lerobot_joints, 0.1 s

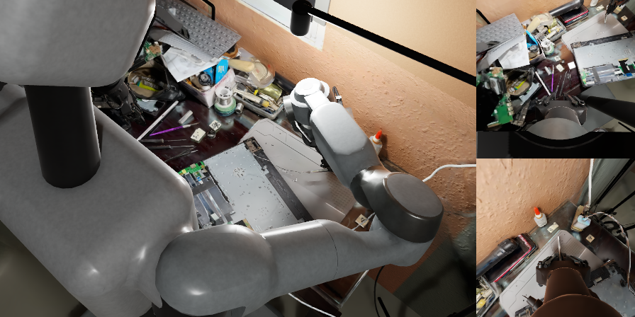R joints 10 61 -67 82 150 16 76, 539 -140 55, 22 -20 -95, -68 -73 0, 9. L joints 98 41 -17 -129 -105 11 -13, 290 304 131, 23 -13 -96, -50 -87 0, 28. Camera -95 -372 1147, 39 34 -85, 66 -75 0
{"right_j1.pos": 9.9, "right_j2.pos": 60.8, "right_j3.pos": -66.7, "right_j4.pos": 82.0, "right_j5.pos": 150.4, "right_j6.pos": 16.4, "right_j7.pos": 76.2, "right_grip.pos": 10, "left_j1.pos": 98.2, "left_j2.pos": 40.6, "left_j3.pos": -17.5, "left_j4.pos": -129.3, "left_j5.pos": -104.7, "left_j6.pos": 11.4, "left_j7.pos": -13.1, "left_grip.pos": 31}

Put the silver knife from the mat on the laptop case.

{"right_j1.pos": 10.7, "right_j2.pos": 56.4, "right_j3.pos": -69.1, "right_j4.pos": 90.0, "right_j5.pos": 147.7, "right_j6.pos": 9.0, "right_j7.pos": 73.1, "right_grip.pos": 2, "left_j1.pos": 98.2, "left_j2.pos": 40.6, "left_j3.pos": -17.5, "left_j4.pos": -129.3, "left_j5.pos": -104.7, "left_j6.pos": 11.4, "left_j7.pos": -13.1, "left_grip.pos": 32}
